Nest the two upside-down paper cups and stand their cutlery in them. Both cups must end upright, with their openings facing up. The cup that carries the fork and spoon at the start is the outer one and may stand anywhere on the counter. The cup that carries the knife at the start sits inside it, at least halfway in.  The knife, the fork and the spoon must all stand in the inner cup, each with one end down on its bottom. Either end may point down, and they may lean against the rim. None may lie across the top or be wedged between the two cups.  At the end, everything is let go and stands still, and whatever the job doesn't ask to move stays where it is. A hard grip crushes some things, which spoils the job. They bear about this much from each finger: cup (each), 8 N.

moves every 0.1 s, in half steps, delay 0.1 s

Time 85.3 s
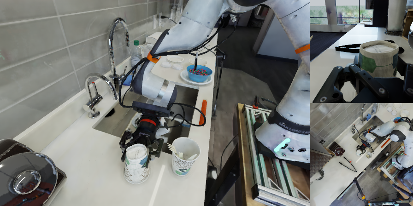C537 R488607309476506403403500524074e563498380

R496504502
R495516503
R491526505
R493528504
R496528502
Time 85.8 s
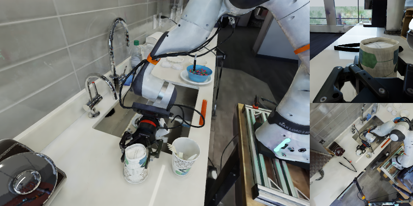C537 R487609310475505403403500525074e562500381

R500524500
R501520502
R501518502
R504522503
R504526503
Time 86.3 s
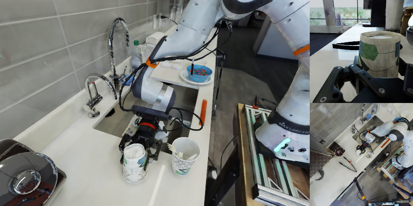C537 R487611310474504403403500526074e561503382

R505530502
R505534502
R505538502
R508522503
R511504503
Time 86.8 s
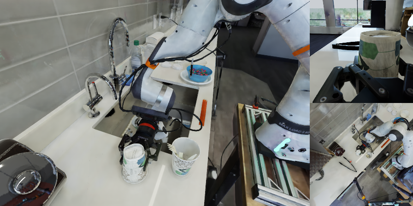C537 R486612310474503403403500526074e561503382

R511482503
R511458503
R511458503
R514462502
R518474500504498495500
R520482499504498494500
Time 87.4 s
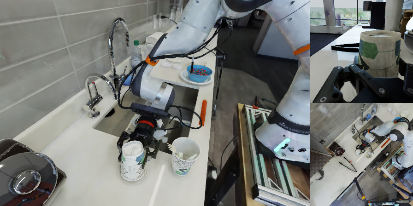C537 R485608310475503403403498525074e562501381

R518486500504498494500
R515488499502498495500
R512488501
R507492501
R505496502
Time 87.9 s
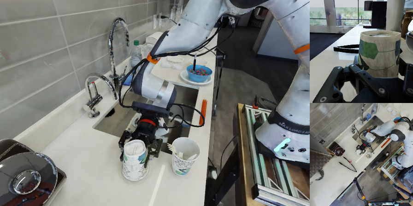C537 R487606310475504403403500525074e563499381

hold
hold
R501504502
R498504501
hold
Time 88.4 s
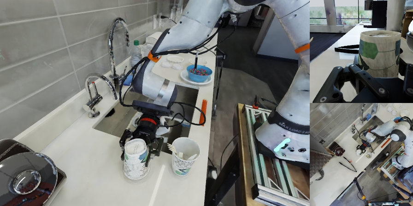C537 R488606310475505403403500525074e564498381

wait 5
R507494514498494505500
R517488529497488513500
R528476551494482519500
R534470561492480524500
R526472552492484520500
R517482534501490558500
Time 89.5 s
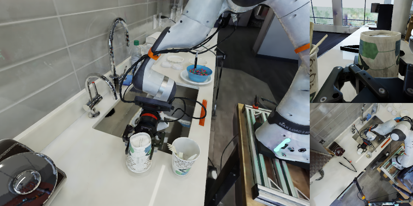C537 R492603317483502401402494517074e564498382

R510490515509492597500
R508494503515494625500
R505494497517494639500
R504494498516496645500
R502496499518496648500
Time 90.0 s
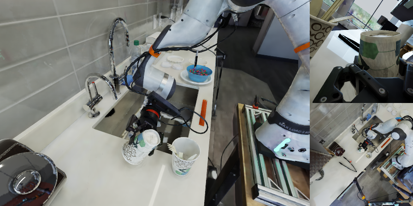C537 R493602319485502401429430509074e565498385

R501500502518498648500
R499502503518498650500
R499502503518498650500
R496502502519500652500
R496502502519500652500
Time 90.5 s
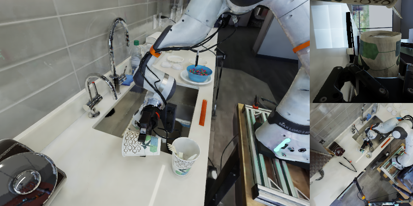C537 R494602319486501401514401497074e567499388

R496502502519500652500
R496502502519498652500
R496502502519498652500
R495500503519500652500
R495500503519500652500
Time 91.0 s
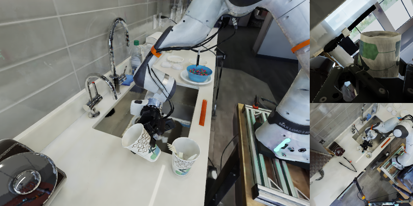C537 R494602319486501401587453487074e568501391

R499514503512500611500
R504526503502500569500
R503524501499500537500e507550544
R500528500496502522500e508556546
R496524502493502517500
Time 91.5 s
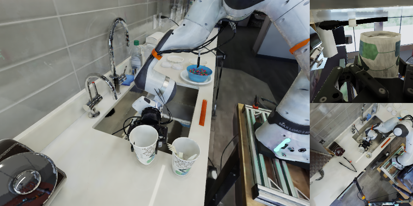C537 R496606319486500401599494486074e568505395

R495522503493502513500
R495520503495502512500
R494516501495500512500e509546536
R493514499497500513500e512544537
R490512503497500513500
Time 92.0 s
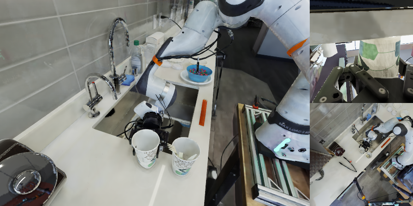C537 R497610318486498401599495486074e569510399

R488512504497502511500
R488510504498502510500
R490506503498502510514e515532528
R490504503500502509514e514528527
R491502505498502510512
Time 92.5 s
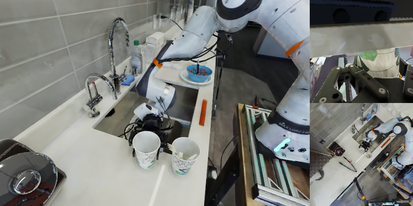C537 R497612318486498401599496486086e570514401

R491498505497502508500
R491496505497500508500
R492496502498500505500
R494498501
hold
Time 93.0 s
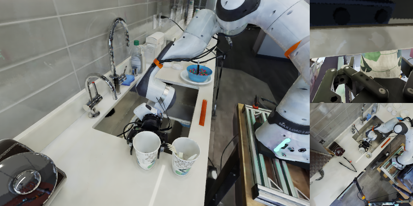C537 R495612319485496401599499485088e571516404

hold
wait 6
R510500502
R515500503
R519500533
R525500561e537502537
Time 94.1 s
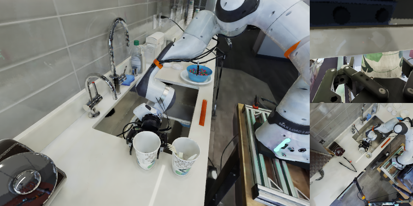C537 R496612319486496401599500486088e572517405

R522498561e541506540
R520492575497504495500
R519488580496506488500
R518488558494504488500
R516480539494506476500e533486521
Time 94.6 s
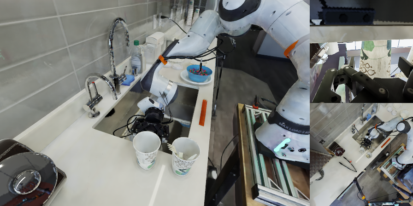C537 R498614334482498402598500482088e578517411

R515474524493508465500e529468512
R514470513493512456500
R514470513496514453500
R509468513497518450500
R510466515499520449500
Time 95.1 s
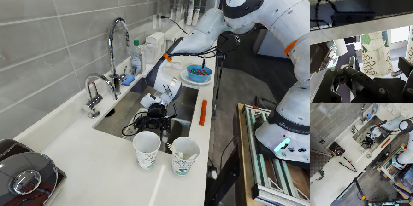C537 R499611338475499403595479476088e583514413

R509468513498522447500
R511470512496522448500
R513476507481518415500
R513482503468514384500
R512488501456512361500
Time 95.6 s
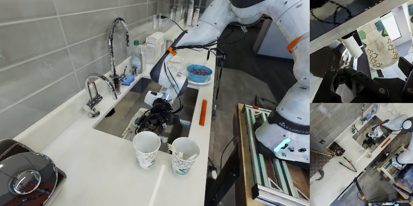C537 R498607340466503406575441471088e585506411

R509494500450510350500
R509494500448510349500
R506490499460508388500
R507486501459508384500
R505482502453508373500
